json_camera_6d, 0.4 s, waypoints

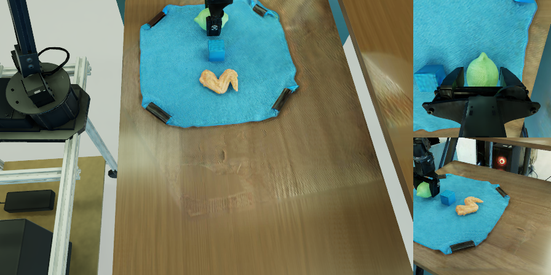R 12 -231 682, 1 43 90, -5 -90 43, 54. Camera 530, -1 -45 -89
{"arm": {"position": [0.012, -0.231, 0.682], "rotation": [-0.999, 0.046, -0.009, -0.045, -0.903, 0.427], "gripper": 0.054}}

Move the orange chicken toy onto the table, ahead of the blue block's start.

{"arm": {"position": [0.007, -0.231, 0.640], "rotation": [-0.999, 0.046, -0.009, -0.045, -0.903, 0.427], "gripper": 0.056}}
